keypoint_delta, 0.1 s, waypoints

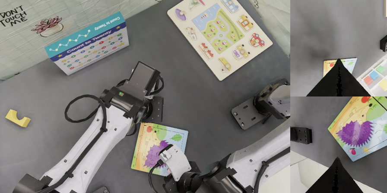R 61 737 -87, -43 90 -3, 76 38 53, 0. L 24 745 101, 35 94 4, 93 -35 -8, 0. Camera 801, 0 98 19, 100 0 0

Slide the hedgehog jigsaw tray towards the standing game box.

R479516481531516514535511511 L523517517477506449468504449
